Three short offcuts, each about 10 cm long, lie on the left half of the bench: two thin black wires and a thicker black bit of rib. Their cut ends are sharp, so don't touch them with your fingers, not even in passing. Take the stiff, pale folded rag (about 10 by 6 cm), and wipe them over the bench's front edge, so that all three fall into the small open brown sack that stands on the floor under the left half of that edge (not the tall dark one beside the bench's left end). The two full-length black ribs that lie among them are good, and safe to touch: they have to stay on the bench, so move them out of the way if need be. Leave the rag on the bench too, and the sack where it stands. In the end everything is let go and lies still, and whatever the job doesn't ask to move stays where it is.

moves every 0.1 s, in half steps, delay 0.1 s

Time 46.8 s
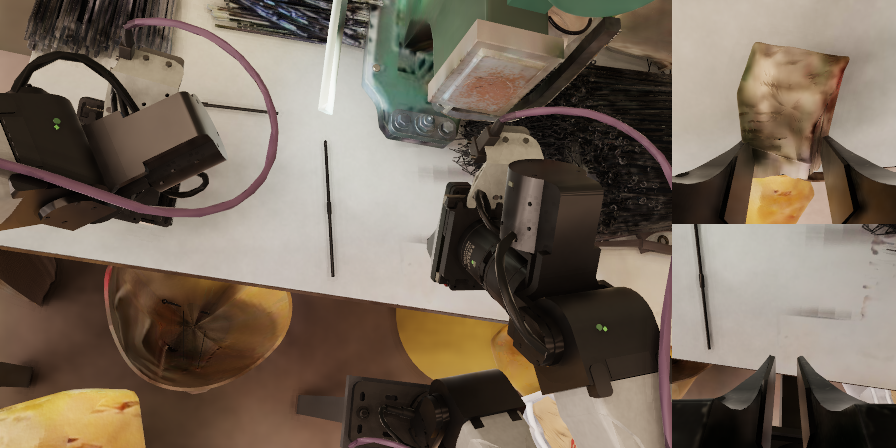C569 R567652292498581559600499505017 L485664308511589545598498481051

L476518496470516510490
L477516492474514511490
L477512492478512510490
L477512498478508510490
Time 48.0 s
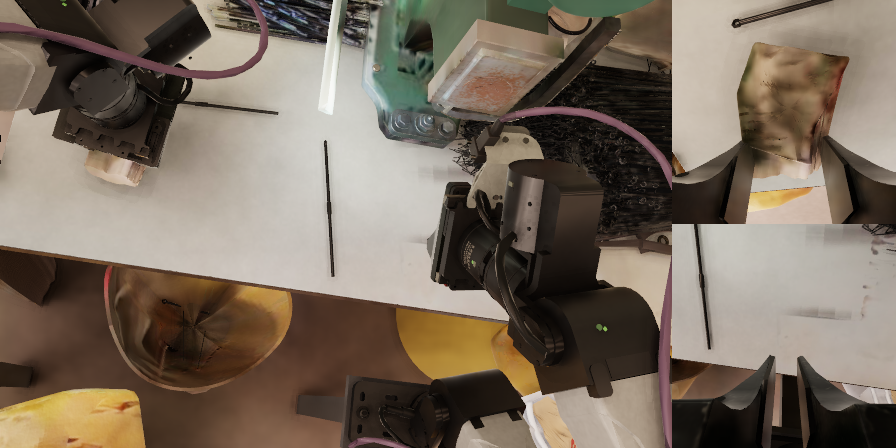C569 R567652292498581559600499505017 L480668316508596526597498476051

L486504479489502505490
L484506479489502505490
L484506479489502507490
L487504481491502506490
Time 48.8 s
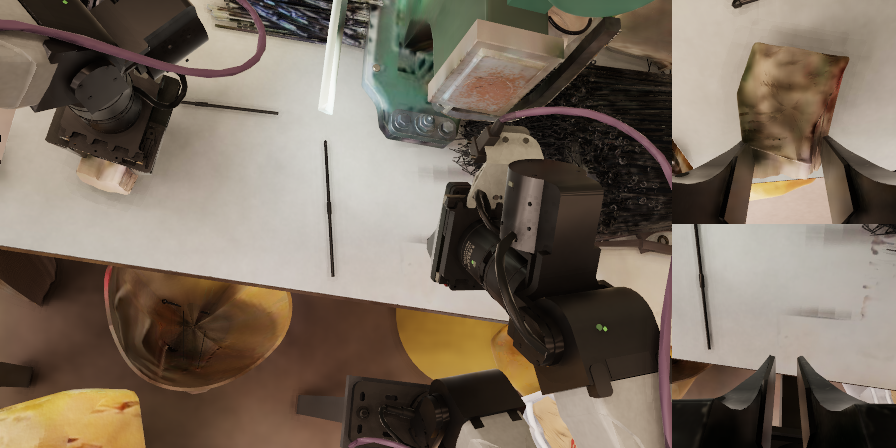C569 R567652292498581559600499505017 L478668314506598521597499475051

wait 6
L498512499
L498526499
L499532498
L503532503
L508528508
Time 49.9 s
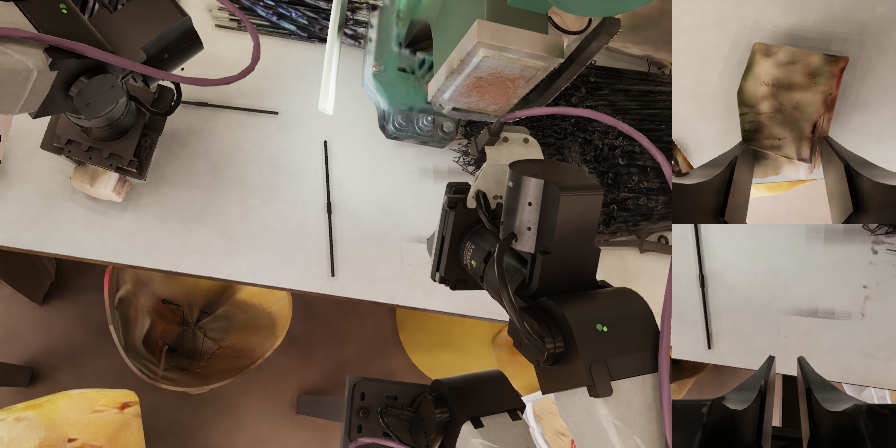C569 R567652292498581559600499505017 L477671312504598520597501475051

L510524508
L508518508
L508514508
L508512506502500499529
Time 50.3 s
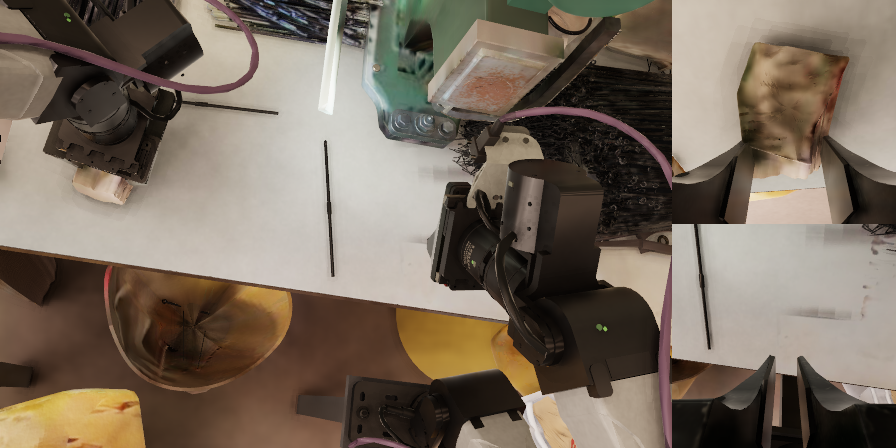C569 R567652292498581559600499505017 L477673313505598520597500475051

L505510505502500499529
L505510505502500499526
L505508505
L505508505
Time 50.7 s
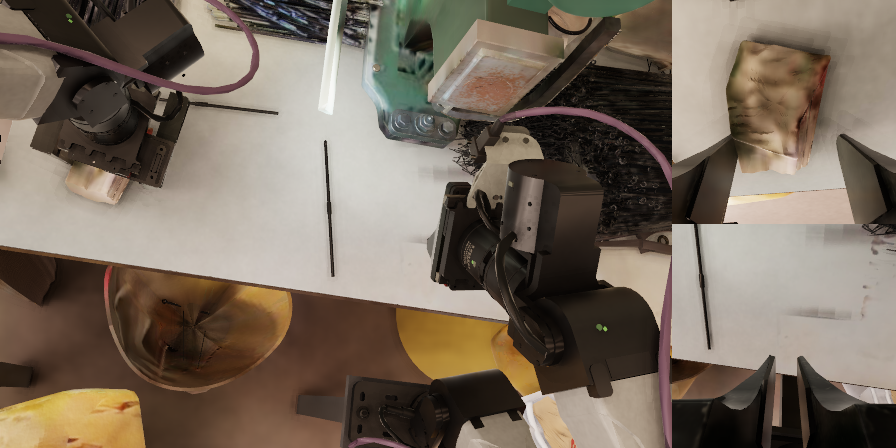C569 R567652292498581559600499505017 L478674313505598520597500475079

L502506501
hold
L500486500
L500470500
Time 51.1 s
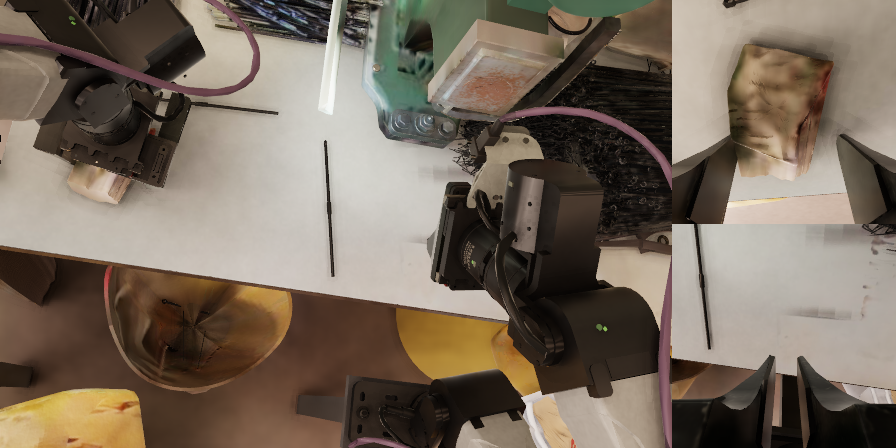C569 R567652292498581559600499505017 L478675314505598521597500475079

L498442499
L500414500
L488390495
L474376486
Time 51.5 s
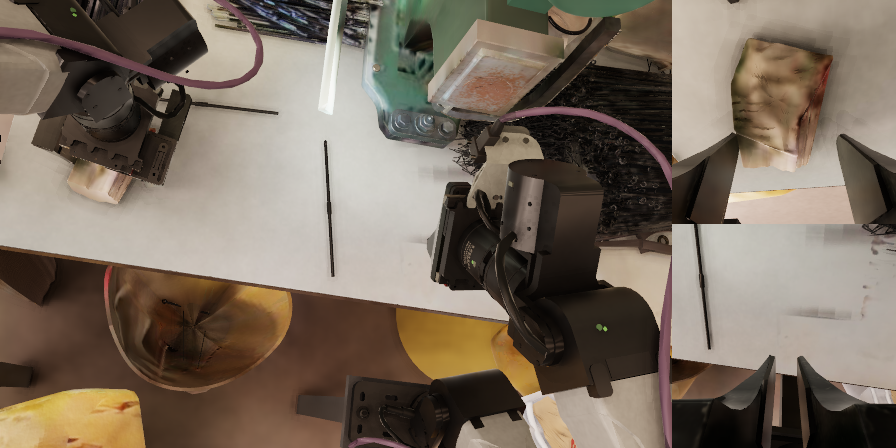C569 R567652292498581559600499505017 L478670314505598520597500475079

L461382479
L456396476
L462416481
L467430484
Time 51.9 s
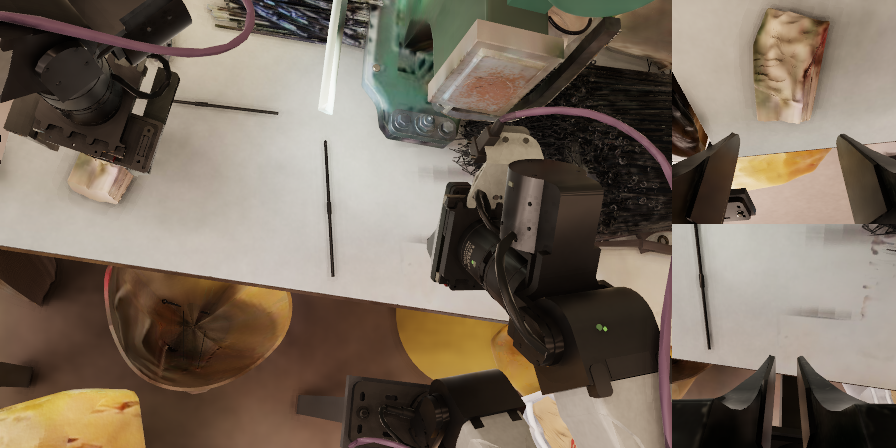C569 R567652292498581559600499505017 L474657311506598521597500476079

L477442490
L481446492
L487452497
L490456501503502495500
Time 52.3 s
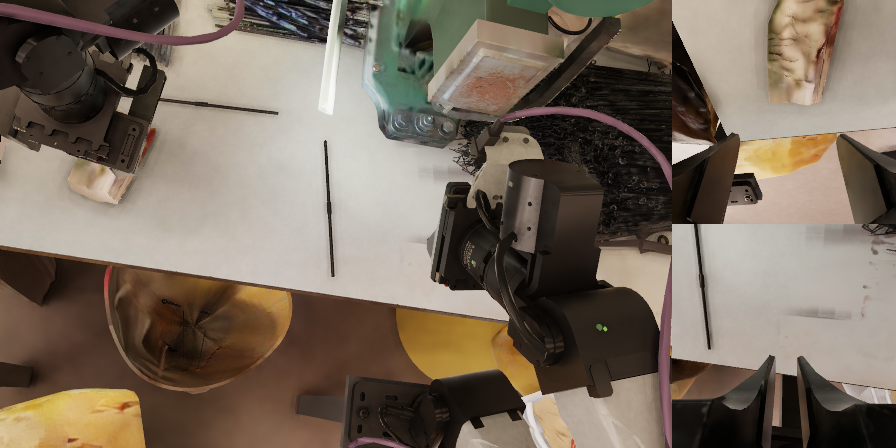C569 R567652292498581559600499505017 L471655309504598519597501476079

L492458502505502495500
L494458502505502495500
L496458501505502495500
L496458501505502495500
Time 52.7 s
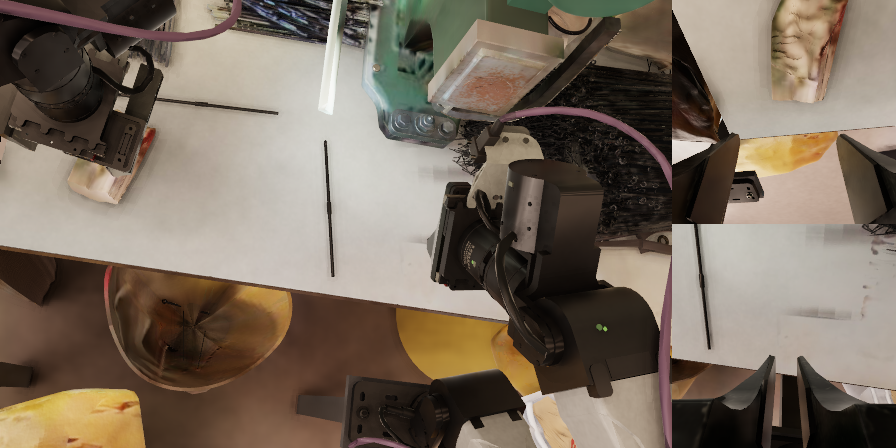C569 R567652292498581559600499505017 L471654309503598519597501476079

L497464503505502495500
L496480501
L498496499
L499504498
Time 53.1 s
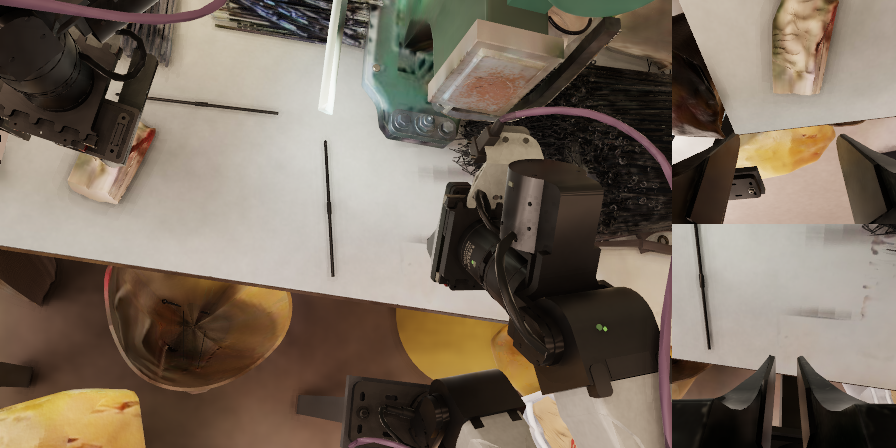C569 R567652292498581559600499505017 L470649310506597521597499475079

hold
hold
L502504501
L502504501
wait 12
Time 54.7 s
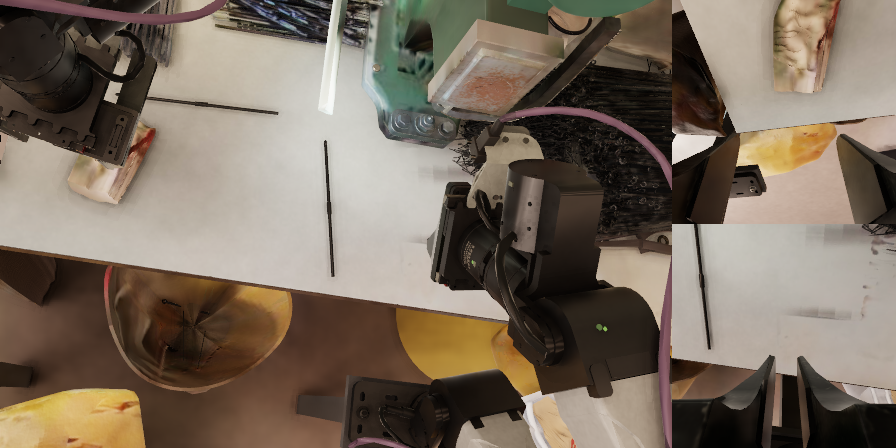C569 R567652292498581559600499505017 L470649310506598521597500475079

hold
hold
hold
hold
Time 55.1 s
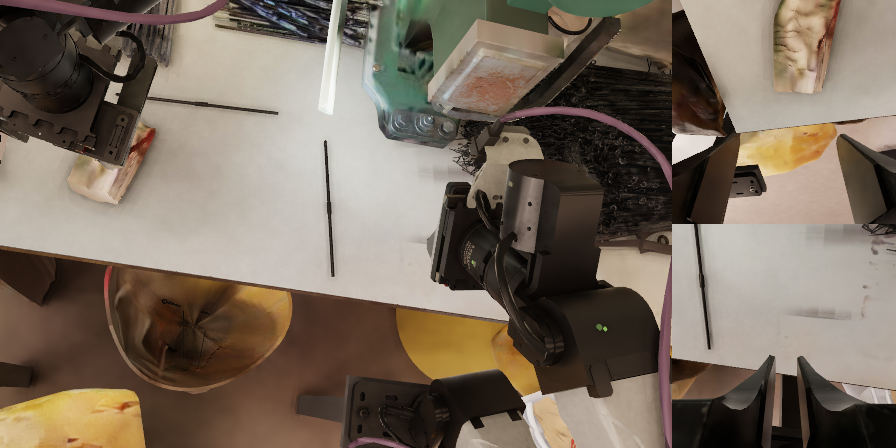C569 R567652292498581559600499505017 L470649310506598521597500475079

hold
hold
hold
hold
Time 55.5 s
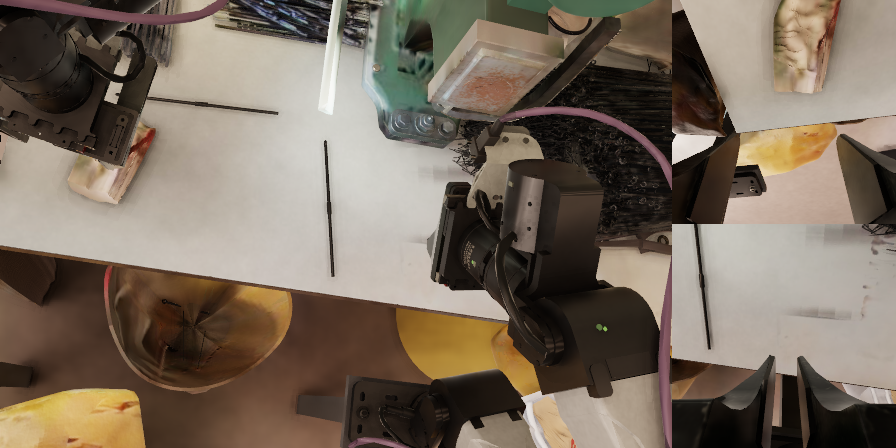C569 R567652292498581559600499505017 L470649310506598521597500475079

done
